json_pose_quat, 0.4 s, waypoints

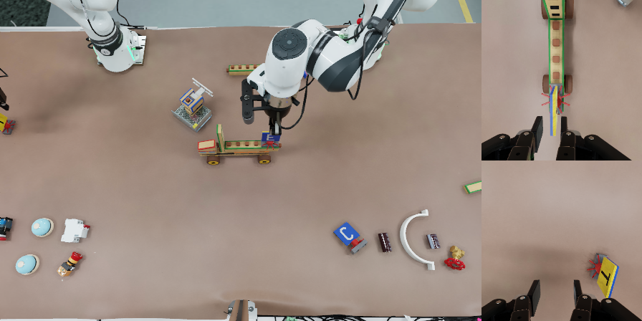R 340 -838 171, 0 -1 -100, 19 -98 1, 43. L 449 118 237, 0 -1 -100, -100 -2 0, 24. Camera 861 37 1038, -35 -2 -94, -1 100 -2
{"right": {"position": [0.340, -0.838, 0.171], "rotation": [0.005, 0.995, 0.096, 0.000], "gripper": 0.043}, "left": {"position": [0.449, 0.118, 0.237], "rotation": [0.002, 0.714, -0.700, 0.002], "gripper": 0.024}}

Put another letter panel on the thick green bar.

{"right": {"position": [0.339, -0.900, 0.148], "rotation": [0.003, 1.000, 0.026, -0.004], "gripper": 0.042}, "left": {"rotation": [0.002, 0.714, -0.700, 0.003]}}
